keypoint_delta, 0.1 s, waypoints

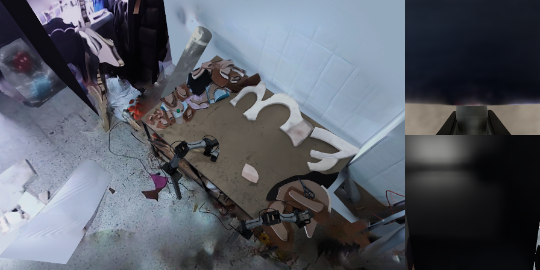R 827 2495 462, 38 91 19, 43 0 -90, 97. L 65 2459 1039, 11 99 -6, -35 -1 -94, 20. Camera 2525, 0 89 45, 100 0 0

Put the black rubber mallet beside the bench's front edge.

R503504498498500504502500496 L500515502516500524507496504
